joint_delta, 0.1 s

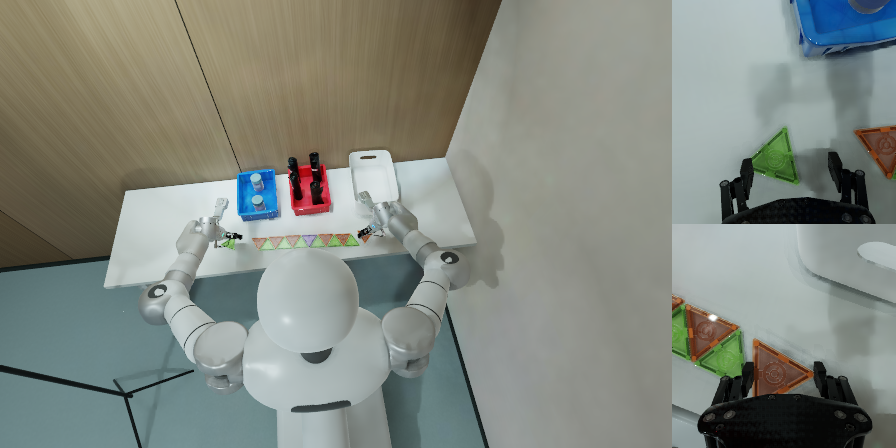R joints 69 34 -91 -54 89 53 -1, 577 -223 41, 26 16 -95, 36 -93 -6, 59. L joints -67 39 87 -49 -91 48 4, 600 368 54, 38 -4 -92, -8 -100 2, 71. Camera -185 -44 1385, 52 -3 -85, -8 -100 -2

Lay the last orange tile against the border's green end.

R514480474530457492571495 L508498484514471505537501
